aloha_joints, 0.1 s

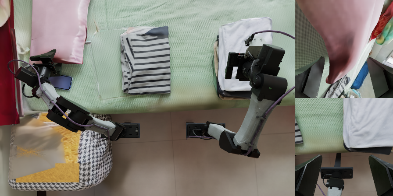R joints -11 85 111 -87 -5 -10, 272 -277 298, 50 -1 -87, 0 -100 1, 87. L joints 56 119 79 -10 43 -53, 378 546 72, 83 1 -56, 56 4 83, 80. Camera 112 85 1138, 6 0 -100, 0 -100 0
[0.975, 2.075, 1.380, -0.173, 0.751, -0.924, 0.92, -0.196, 1.475, 1.942, -1.523, -0.084, -0.182, 1.00]

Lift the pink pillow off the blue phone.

[0.988, 2.112, 1.362, -0.113, 0.693, -0.948, 0.93, -0.196, 1.475, 1.942, -1.523, -0.084, -0.182, 1.00]
